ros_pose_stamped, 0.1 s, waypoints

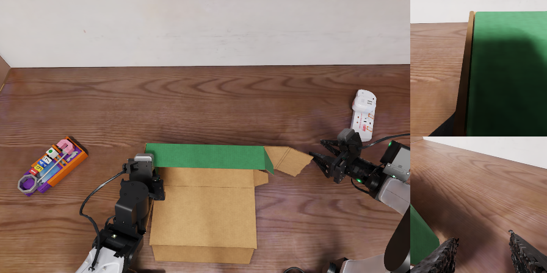R 342 -270 117, 69 64 -34, 68 -74 -3, 48. L 294 194 123, 93 -4 -36, -4 -100 0, 8. Camera -13 41 818, 50 1 -87, 0 -100 -1
right_pose: {position: {x: 0.3418, y: -0.2699, z: 0.1174}, orientation: {x: -0.766, y: -0.290, z: -0.531, w: 0.219}}
right_gripper: {position: 0.0478}
left_pose: {position: {x: 0.2943, y: 0.1943, z: 0.1227}, orientation: {x: 0.825, y: -0.016, z: 0.565, w: 0.012}}
left_gripper: {position: 0.0085}

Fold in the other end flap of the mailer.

right_pose: {position: {x: 0.3416, y: -0.2698, z: 0.1171}, orientation: {x: -0.765, y: -0.290, z: -0.531, w: 0.220}}
right_gripper: {position: 0.0479}
left_pose: {position: {x: 0.2883, y: 0.1923, z: 0.1027}, orientation: {x: 0.843, y: -0.026, z: 0.537, w: 0.012}}
left_gripper: {position: 0.0000}
